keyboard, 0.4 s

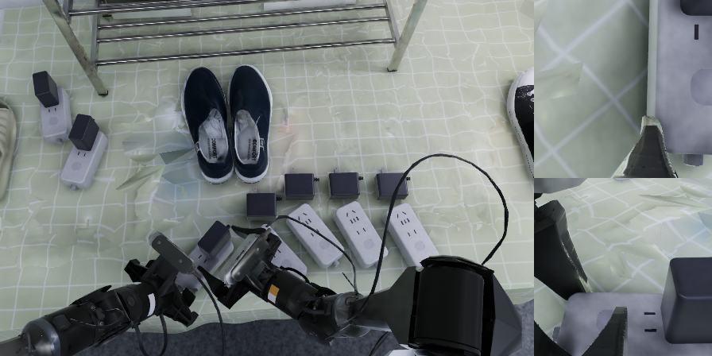R -81 793 196, -72 42 56, 61 0 79, 84. L -153 822 146, 29 89 35, 77 0 -64, 50. Camera 854, 0 92 39, 100 0 0

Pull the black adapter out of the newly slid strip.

R> a4 f5 w3 L> x2
